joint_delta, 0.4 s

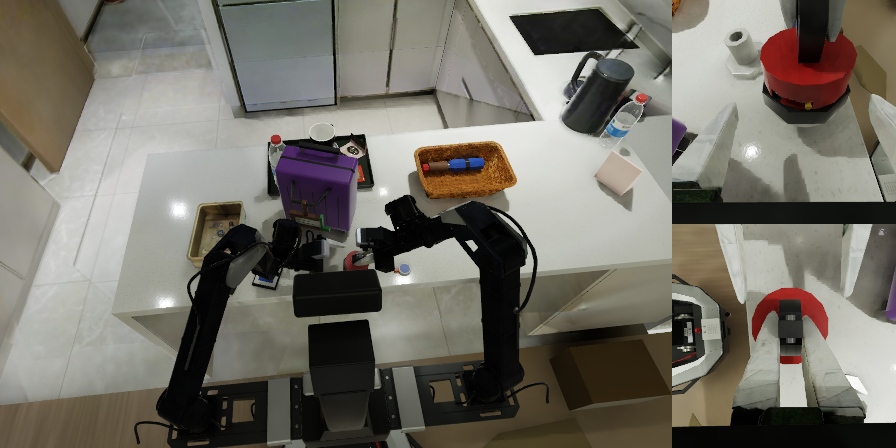R joints 24 117 -56 -2 33 -57, 329 -78 108, 15 68 -72, 99 -8 14, 14. L joints -31 140 -61 -41 -52 44, 342 -27 68, -2 -93 -37, -99 7 -14, 94. Camera -155 9 1018, 55 -3 -83, -9 -100 -2

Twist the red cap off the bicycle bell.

R500500500501500500486 L453545460462536463501
